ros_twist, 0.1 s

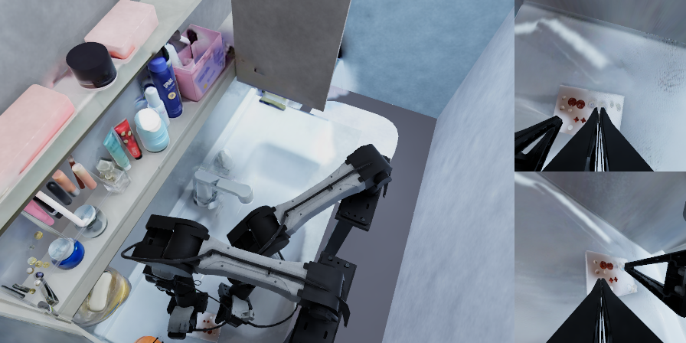R 233 232 19, 26 84 -48, 82 7 56, 2. L 293 274 31, -31 45 -84, 91 39 -13, 5. Camera 66 333 1133, 21 -46 -86, -91 -41 0

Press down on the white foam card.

right_twist: {linear: {x: -0.001, y: -0.001, z: -0.003}, angular: {x: 0.01, y: 0.02, z: 0.01}}
right_gripper: {position: 0.002}
left_twist: {linear: {x: 0.003, y: -0.007, z: -0.020}, angular: {x: 0.00, y: 0.00, z: 0.00}}
left_gripper: {position: 0.002}
